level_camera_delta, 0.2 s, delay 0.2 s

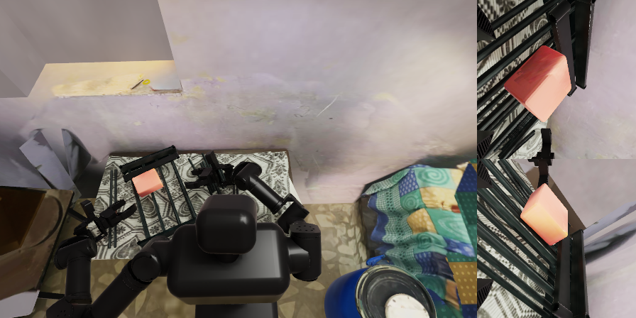R -274 1123 561, -95 31 4, 20 48 86, 94. L -512 1127 449, 57 32 76, 78 -48 -40, 94. Camera 1249, -1 86 51, 100 2 0

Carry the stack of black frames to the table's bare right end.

R490523484513496505500 L511519493513503506500
